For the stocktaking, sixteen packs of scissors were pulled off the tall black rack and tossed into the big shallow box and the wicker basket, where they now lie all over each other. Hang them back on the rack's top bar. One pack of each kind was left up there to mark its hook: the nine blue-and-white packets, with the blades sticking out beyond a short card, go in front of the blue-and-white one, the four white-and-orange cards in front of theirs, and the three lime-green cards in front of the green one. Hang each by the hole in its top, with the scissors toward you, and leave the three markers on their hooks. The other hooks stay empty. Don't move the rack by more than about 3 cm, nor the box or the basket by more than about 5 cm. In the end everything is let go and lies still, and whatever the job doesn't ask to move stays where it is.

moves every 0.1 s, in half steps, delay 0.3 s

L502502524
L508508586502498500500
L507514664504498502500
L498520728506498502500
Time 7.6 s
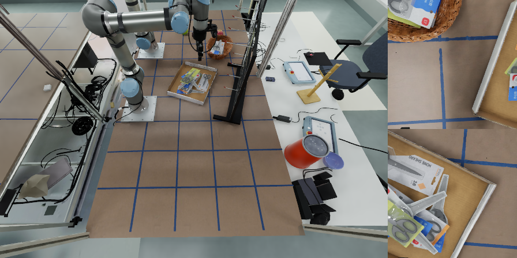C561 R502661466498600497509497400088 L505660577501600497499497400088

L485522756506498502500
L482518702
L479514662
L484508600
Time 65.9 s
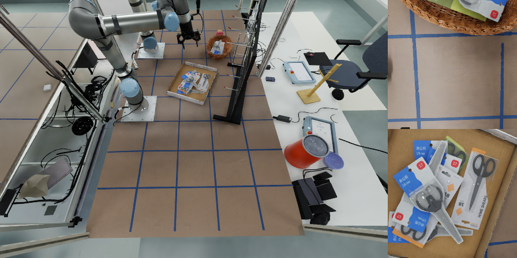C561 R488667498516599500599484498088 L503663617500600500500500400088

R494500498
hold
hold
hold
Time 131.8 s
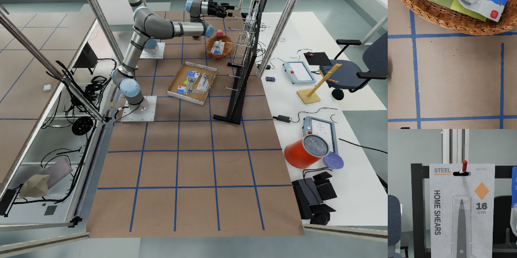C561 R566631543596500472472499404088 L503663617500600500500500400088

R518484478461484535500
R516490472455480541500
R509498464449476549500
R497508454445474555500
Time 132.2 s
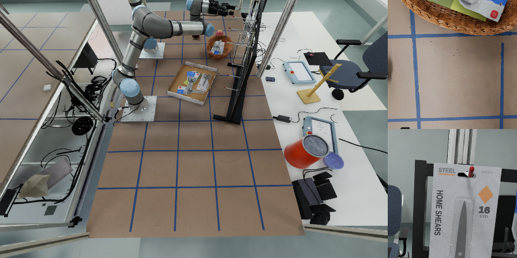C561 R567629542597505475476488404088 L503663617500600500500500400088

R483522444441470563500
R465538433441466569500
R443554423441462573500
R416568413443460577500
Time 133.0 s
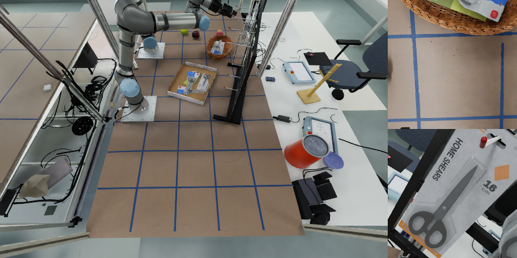C561 R561635528588546488519443420088 L503663617500600500500500400088

R294608398471458585500
R280606402477460582500
R272600408483462580500
R270592416489464576500
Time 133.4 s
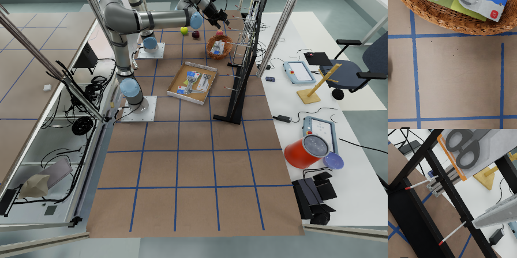C561 R542647516569572493553443437088 L503663617500600500500500400088

R275582426493468570500
R287572436499472564500
R305560447501476556500
R331550457503482546500
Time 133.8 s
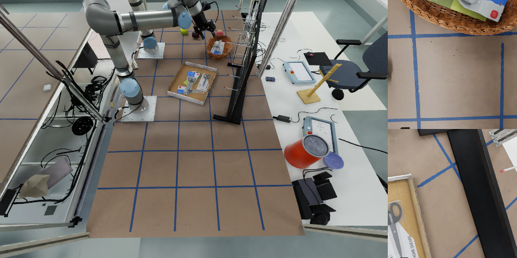C561 R515659506543590496578461451088 L503663617500600500500500400088

R363538466503486538500
R400528478502490526500
R436518485502494518500
R462510493502496510500
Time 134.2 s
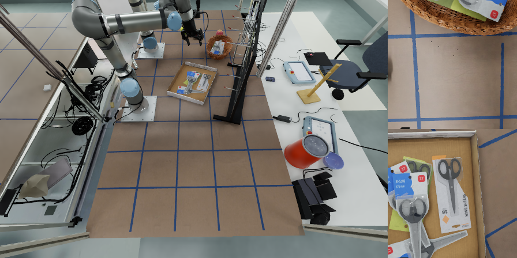C561 R493666499522597499589479459088 L503663617500600500500500400088

R480506496
R490504498
R496502498
hold
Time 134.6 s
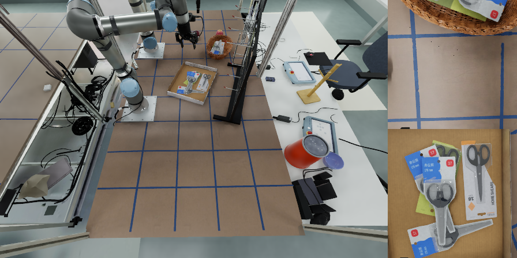C561 R486667498515599500591486461088 L503663617500600500500500400088

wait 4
R506514504
R522556516498500502500
R541616531
R553684547496498506500
R555746559496498506500
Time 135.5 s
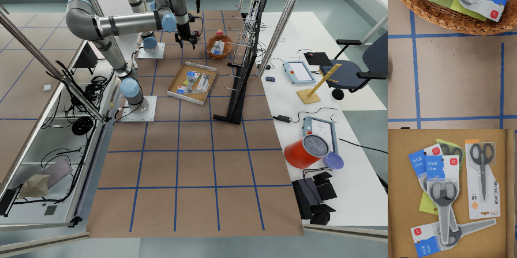C561 R485669498515599501591487461088 L503663617500600500500500400088

R541706547496498506500
R527734548496498506500
R507746544496498506500
R491756538496498506500
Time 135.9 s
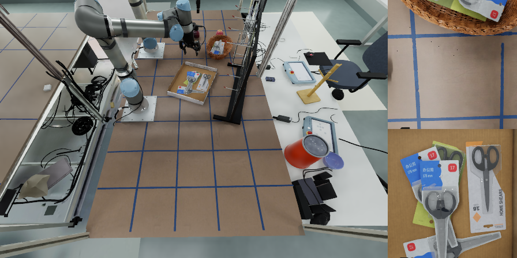C561 R492691503512599500592488462088 L503663617500600500500500400088

R484702528496498504500
R476678520
R476632514498498504500
R482590508
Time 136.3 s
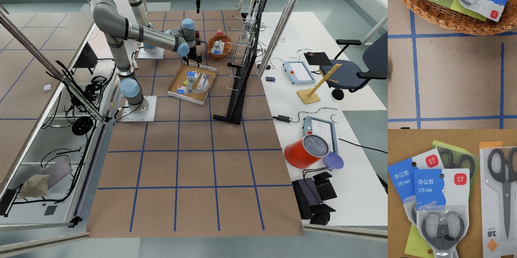C561 R493719508510599498592490463088 L503663617500600500500500400088

R488556506
R492530504
R496516502
R498508502
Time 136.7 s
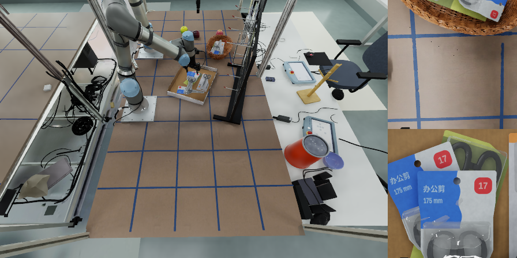C561 R490734510509600498593491463088 L503663617500600500500500400088

R500504502
hold
hold
hold
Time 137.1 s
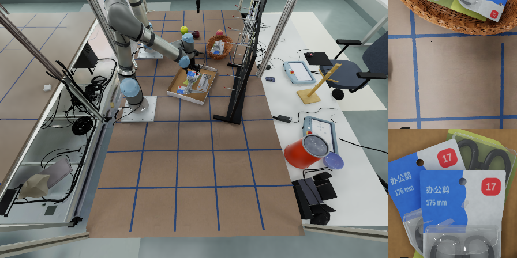C561 R490736510508600498593492463088 L503663617500600500500500400088

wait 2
R502500500
R500502500
R500504498
R500506498
R500508498
R500510498
R500512498
R500512498
R500512498
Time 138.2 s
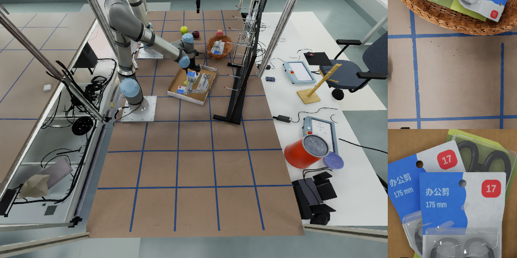C561 R490736510508600498593491463088 L503663617500600500500500400088

R500512498502500500500
R500512498
R498510498
R498510498
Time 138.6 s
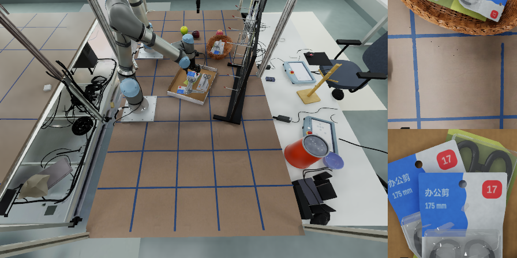C561 R490737510508600498593491463088 L503663617500600500500500400088

R498510498
R498512498
R500512498
R500512498
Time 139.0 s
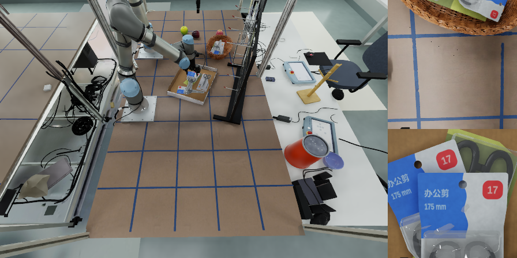C561 R490738510509600498593491463088 L503663617500600500500500400088

R500512498
R500512498502500500500
R500512498
R498512498
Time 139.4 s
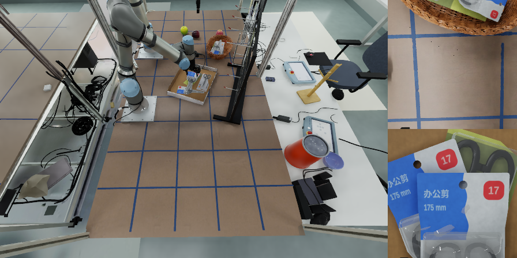C561 R490739510509600499593491463088 L503663617500600500500500400088

R498512498
R498512498
R498510498
R500510498
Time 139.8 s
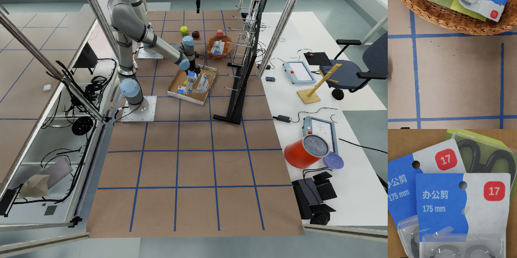C561 R490740510509600499593492463088 L503663617500600500500500400088

R500510498
R500510498502500502500
R500512498
R498512498
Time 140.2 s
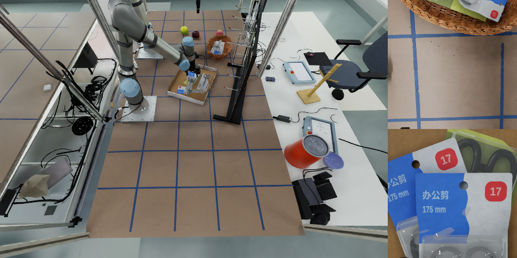C561 R491741510509600499593492463088 L503663617500600500500500400088

R498512498
R498512498
R500512498
R500512498
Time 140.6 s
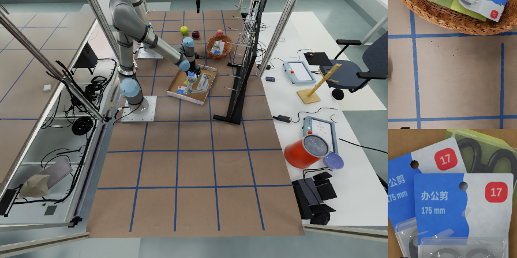C561 R491742510508600500593492463088 L503663617500600500500500400088

R500512498
R500510498
R498510498502500500500
R498510498
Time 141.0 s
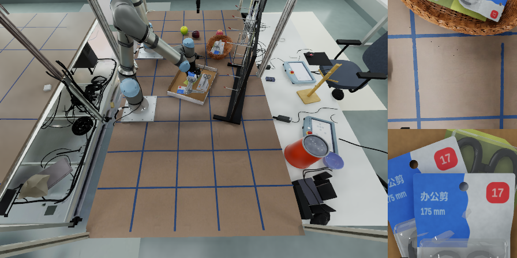C561 R491743510508600500593492463088 L503663617500600500500500400088

R498510498
R500512498
R500512498
R500512498
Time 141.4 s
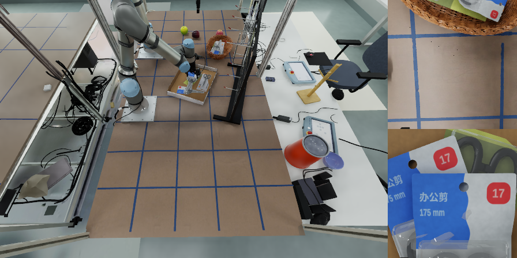C561 R491744510508600501593493463088 L503663617500600500500500400088

R498512498
R498512498
R498512498
R500510498
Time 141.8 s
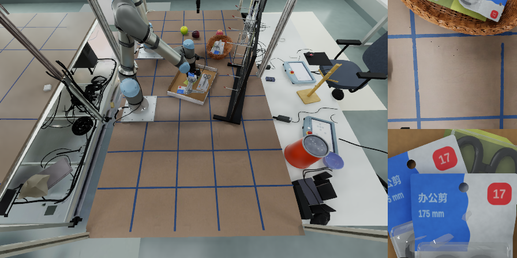C561 R491745510508600501593493463088 L503663617500600500500500400088

R500510498
R500510498
R500510500
R498508500
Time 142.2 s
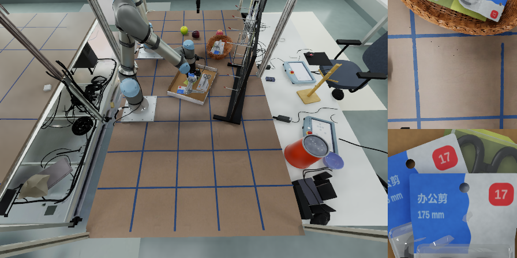C561 R491746510508600501593493463088 L503663617500600500500500400088

R498504500
hold
hold
hold
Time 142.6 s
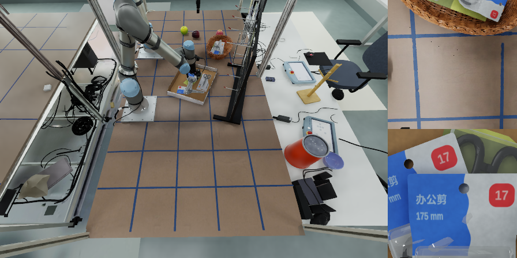C561 R491747510508600501593493463088 L503663617500600500500500400088

hold
R498500498500500500460
R498500498500500500460
R498500498500500500460
R500498500
R502488500500500500460
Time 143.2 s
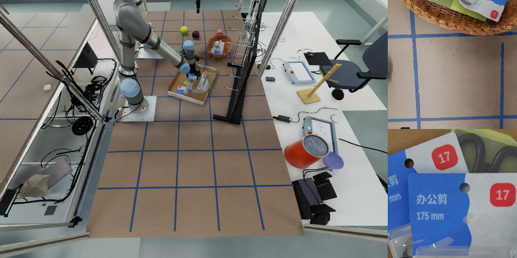C561 R491747510508600501593493463088 L503663617500600500500500400088

R502478500500500500460
R502458500500500500460
R502440500
R502426500
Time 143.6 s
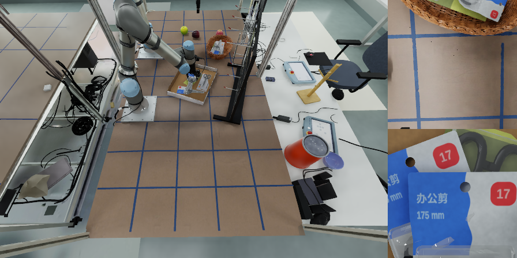C561 R490747510508600501593493463082 L503663617500600500500500400088

R502416500
R502412500
R502408500
R502408500
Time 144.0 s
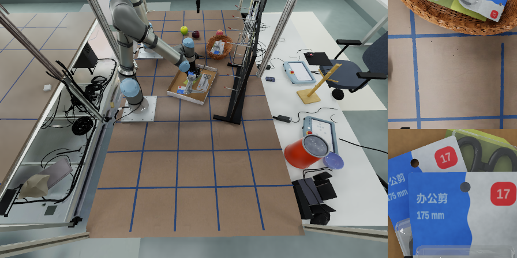C561 R490740510508600501593493463082 L503663617500600500500500400088

R502408500
R502430502
R502450502
R502470502
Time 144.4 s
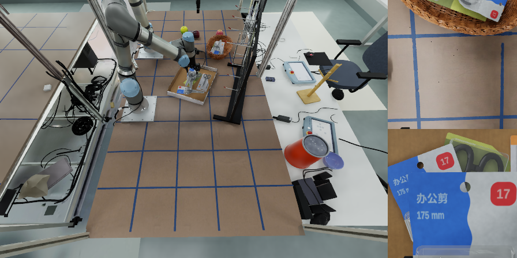C561 R491729510508600501593493463082 L503663617500600500500500400088

R502484502
R502492502
R502496500
hold
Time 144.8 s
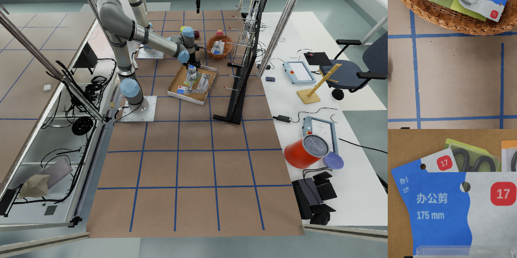C561 R491723510508600501593493463082 L503663617500600500500500400088

hold
hold
hold
hold
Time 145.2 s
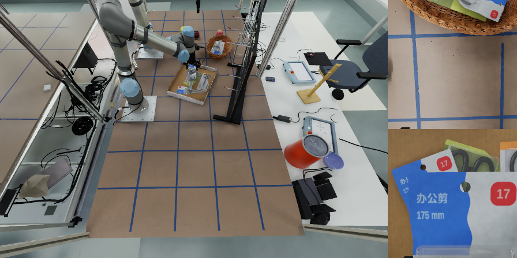C561 R491723510508600501593493463082 L503663617500600500500500400088

R508498502500500498490
R528488506500504490490
R560474511500508478490
R598456516499516464490
R634432524501524450490
R667404529505532438490
R691374535509540426490
R705342540517546416490
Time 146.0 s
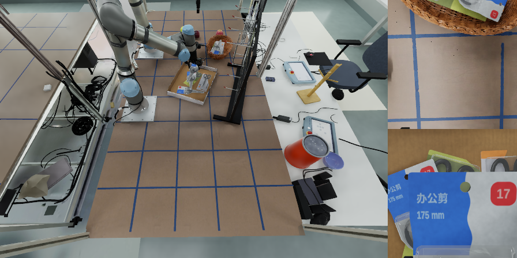C561 R499719511518598501590483459082 L503663617500600500500500400088

R659370531515538432490
R659346533521542428490
R653324531529546421490
R655290529538552411490
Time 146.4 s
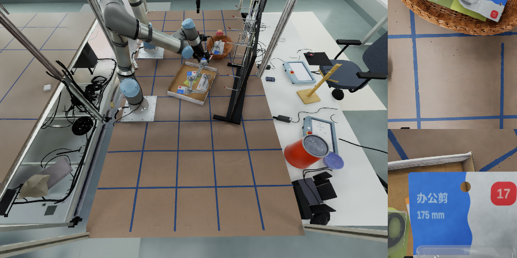C561 R522704515548588499573460445082 L503663617500600500500500400088

R618328522533542427490
R606310518541544423490
R588300512549546421490
R574284507559550415490
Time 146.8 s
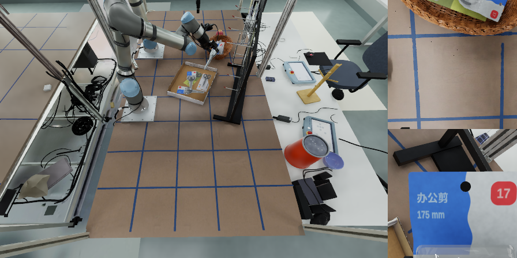C561 R541682519573568496545448428082 L503663617500600500500500400088

R556276499566550413490
R536284489571548415490
R516304484571544419490
R498332478569538427490
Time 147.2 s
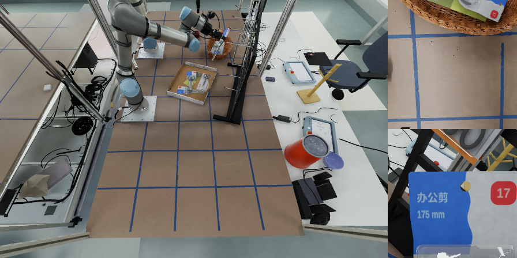C561 R551658520590542492513454412082 L503663617500600500500500400088

R488362476561532437490
R482394478551524449490
R484428482539516463490
R488456490526510478490
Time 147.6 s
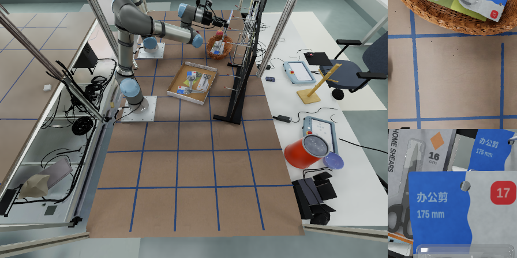C561 R554634518598514483485482403082 L503663617500600500500500400088

R494478494514506488490
R496490498508504494490
hold
hold
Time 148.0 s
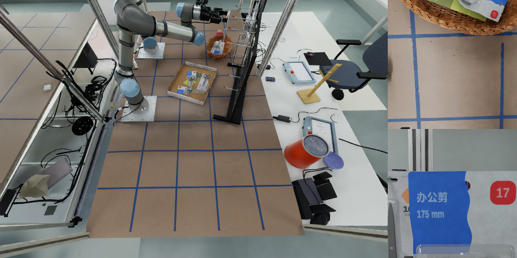C561 R552626516597503477477499403082 L503663617500600500500500400088

hold
hold
hold
hold
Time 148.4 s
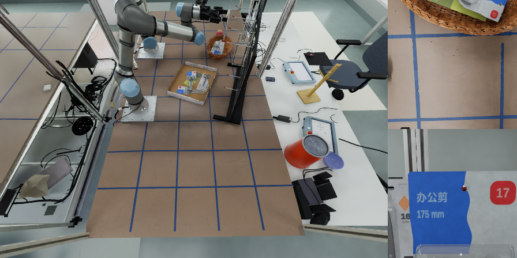C561 R551625516597502476476501403082 L503663617500600500500500400088

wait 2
R512504496498498500490
R524508494498496498490
R534510489
R534510489
R534506487
R534504487
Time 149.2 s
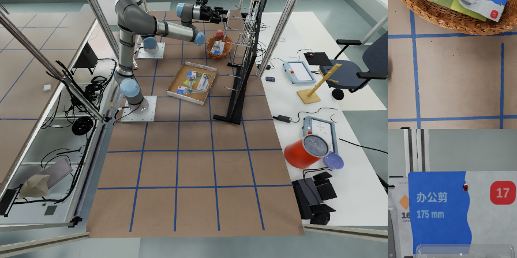C561 R553626516597501477477501403082 L503663617500600500500500400088

R532502489
R530500489
R528504492
R526506492
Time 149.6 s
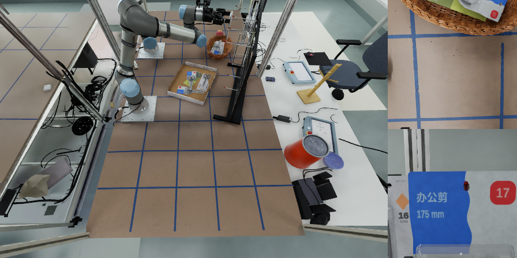C561 R557627514598501478478501402082 L503663617500600500500500400088

R526510492
R524510492
R524508492
R524504492
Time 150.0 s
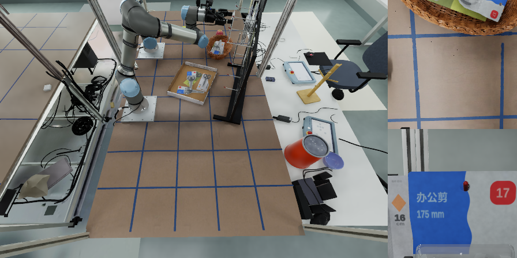C561 R560627514598501478478501402082 L503663617500600500500500400088

R530502489500502498490
R534500487500504498490
R538500487500506500490
R538500487500506500490
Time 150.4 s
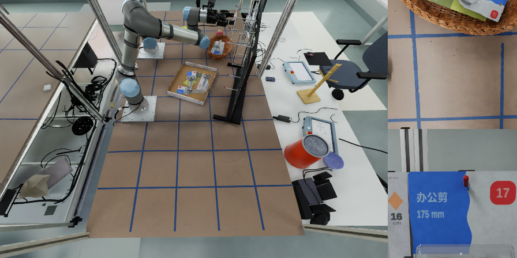C561 R563628513598501478478501402082 L503663617500600500500500400088

R536502487500506500490
R534502487500506500490
R530502487
R528500488500506500490
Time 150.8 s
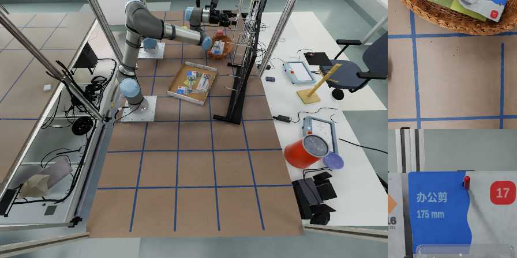C561 R567628512597500476476501403082 L503663617500600500500500400088

R526500490
R524500490
R520500492
R518500492
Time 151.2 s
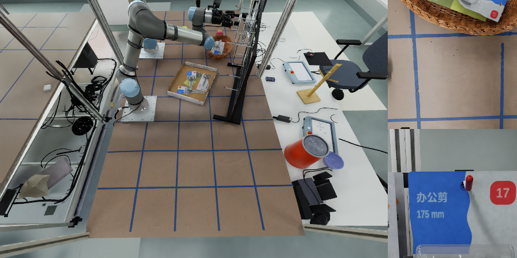C561 R571629510597500474474501403082 L503663617500600500500500400088

R516500494
R516500494
R514500494
R514500494
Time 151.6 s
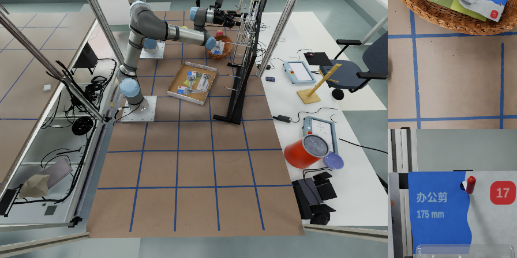C561 R573629510596500473473501404082 L503663617500600500500500400088

R512500494
R512500496
R510500496
R510500496
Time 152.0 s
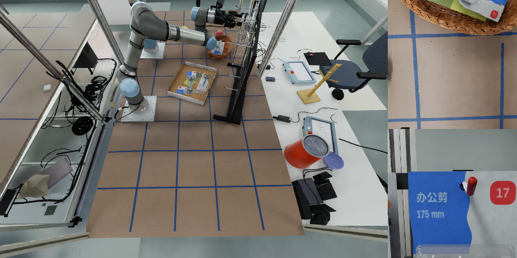C561 R575629509596500473473501404082 L503663617500600500500500400088

R510500496
R510500496
R510500496
R510500496
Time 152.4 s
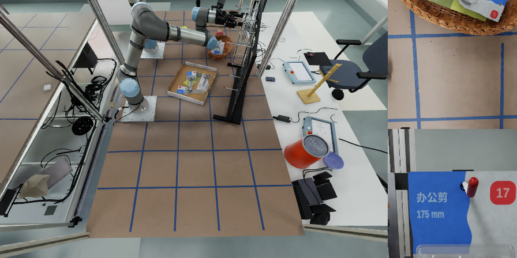C561 R576629509596500473473501404082 L503663617500600500500500400088

R510500496
R510500496
R508500496
R508500496
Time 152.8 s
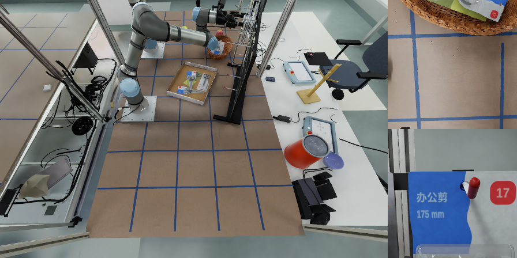C561 R577629508596500473473501404082 L503663617500600500500500400088

R506500498
R504500498
hold
hold
